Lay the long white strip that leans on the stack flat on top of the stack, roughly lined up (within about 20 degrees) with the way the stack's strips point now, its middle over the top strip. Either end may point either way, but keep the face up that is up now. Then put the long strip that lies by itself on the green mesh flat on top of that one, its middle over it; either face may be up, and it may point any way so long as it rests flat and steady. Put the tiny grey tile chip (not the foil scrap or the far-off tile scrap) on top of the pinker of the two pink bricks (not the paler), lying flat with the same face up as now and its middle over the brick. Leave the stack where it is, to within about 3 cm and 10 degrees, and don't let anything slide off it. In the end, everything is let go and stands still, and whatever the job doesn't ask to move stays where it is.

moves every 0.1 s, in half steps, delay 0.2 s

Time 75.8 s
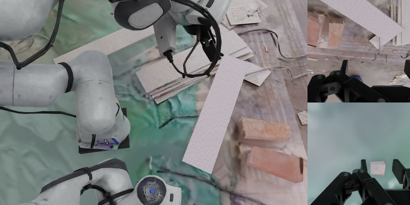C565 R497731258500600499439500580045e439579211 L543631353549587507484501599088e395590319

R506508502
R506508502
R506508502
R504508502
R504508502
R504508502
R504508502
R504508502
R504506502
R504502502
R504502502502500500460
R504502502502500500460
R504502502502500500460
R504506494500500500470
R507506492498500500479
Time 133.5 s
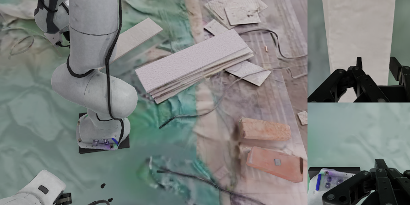C565 R428680257492597521402495482001e421617124 L417728415520594473442533574048e462578375

L521496463
L521496463
L521498463
L520496465
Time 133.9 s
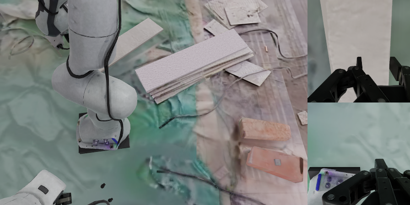C565 R428680257492597521402495482001e421617124 L419728412520594473442533575048e462577373

L518496467
L516496471
L516496473
L516496473
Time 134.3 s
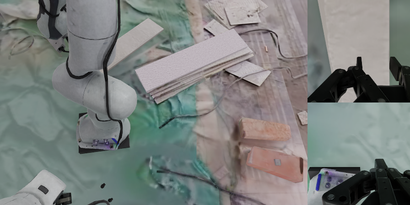C565 R428680257492597521402495482001e421617124 L421728408520594473443533575048e462575371

L514496475
L511496479
L509498483
L507496486
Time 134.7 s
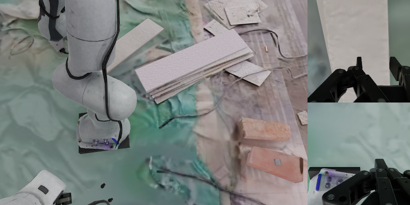C565 R428680257492597521402495482001e421617124 L423728406520594473443533575048e462574369

L505496488
L505496488
L503498492
L500498496
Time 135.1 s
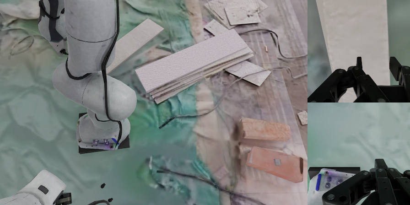C565 R428680257492597521402495482001e421617124 L423728405520594473442534575048e462574368

hold
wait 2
R490508529500496500500 L496466506
R480516559500492500500 L493432510
R470522588500488498500 L495402518
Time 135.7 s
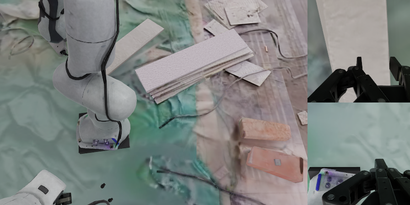C565 R428680257491597521402495482001e421617125 L424727404520594472442534574048e461573367

R463528608500488498500 L498384532508498499500
R454530617498486500500 L511388547512502497500
R448528617496484504500 L522396556514506495500
R444526614496484506500 L543420569512516495500
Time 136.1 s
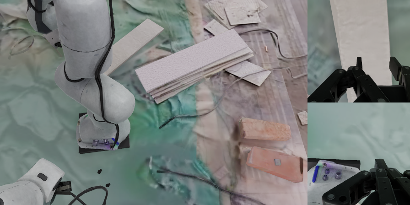C565 R427683267493597523402499478001e414617133 L422716403518593468443537573048e457568357

R440524612495482508500 L555440580510524497500
R436522610497482508500 L568460595508536501500
R436520610497482508500 L575476605504544506500
R434518610499482508500 L583488612503550508500
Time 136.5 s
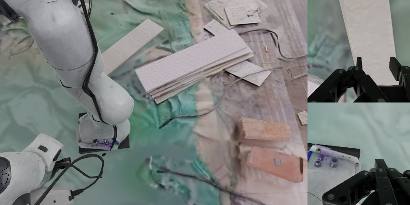C565 R423687282494597522404500472001e406614150 L429705408521593470451536579048e448564343

R434516612499482508500 L584498616502554506500
R434512614501482508500 L584506620502556506495
R434510614501482508500 L584512620502556506495
R434506616503482508500 L588516622502556506495
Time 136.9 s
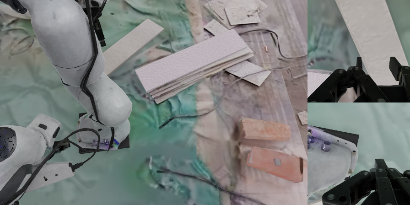C565 R417692296493598521406501466001e402613166 L444701418513594468470535589048e454565347

R432504616503482508500 L594516623500556504500
R430500618503482510500 L598518623500558502500
R430498618505482510500 L600518623500558500500
R432494622505484508500 L604520623500556500500
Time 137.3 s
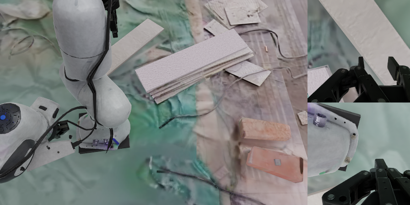C565 R412698311493598519409501459001e401615181 L458701431502594466493534594042e467568356

R434492622507484509500 L608524620500556498500
R433492624508482507500 L612526620498556498500
R433492626510482505500 L616528618498558498500
R435492628510482503500 L620530616498558498500
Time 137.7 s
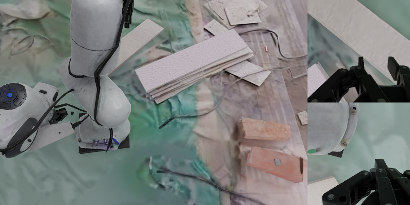C565 R407702324489598518411499454001e402617195 L471700444491594467518534592042e477574363

R435492630510482503500 L622534617496558498500
R435494628510482501500 L621538614496558498500
R435494626510484503500 L619542612496558498500
R438496614510486503500 L605556603496554498500
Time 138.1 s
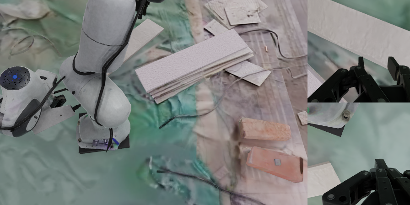C565 R401706339488598517415498448001e405622209 L487700457483594471541533585042e486581370

R441496602510488503500 L594568593494548498500
R446500581508490505500 L565592571494536498500
R450502561508494505500 L541610551494526498500
R455482545510498505500 L524598536494518496500
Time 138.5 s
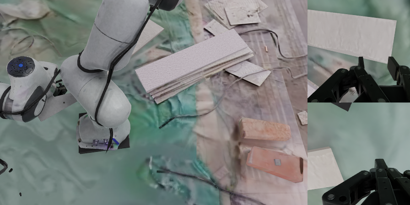C565 R398714351487598517419500442001e410629221 L501702468476594476558533574042e494590376

R457462537510500505500 L518578527494512494500
R456442535512500507500 L520556525497510492500
R456432535511502509500 L525540522497510490500
R458428535511502509500 L527536520497510490500
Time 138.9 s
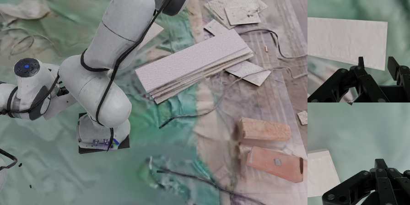C565 R398722353488598515420500440001e412635226 L502710471473593476561536570042e497597380

R462428535511502509500 L529538516497510490500
R468436530510502507500 L525538516497506492500
R479452521508502507500 L517534513498504494500
R489472509 L509524511
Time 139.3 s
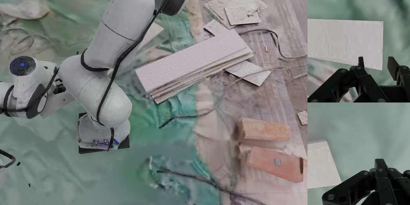C565 R394718356487597518420501440001e412635226 L503711472474594476564535568042e497598381

R500492502 L504512506
R504504498
R504510496 L502490498
R504510496 L500488496
